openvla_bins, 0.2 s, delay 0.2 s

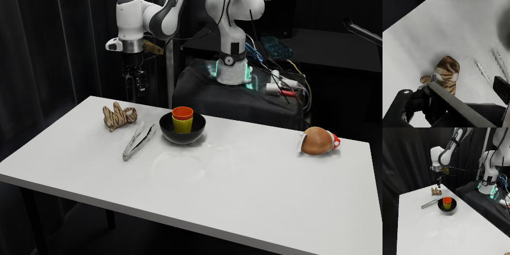R -211 -136 1441, 0 86 51, 60 41 -69, 85. Camera 756, 1 -86 -51

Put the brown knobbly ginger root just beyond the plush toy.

125 130 129 128 128 128 254
